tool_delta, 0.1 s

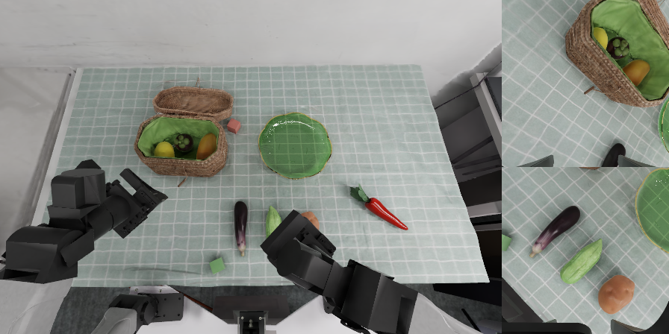R 118 585 -10, -25 88 39, 69 -12 71, 63. L -235 561 91, 6 86 50, 73 -38 57, 74. Camera 755, 0 94 33, 100 0 0

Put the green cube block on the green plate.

R510472511498502503501 L513483489500507488500
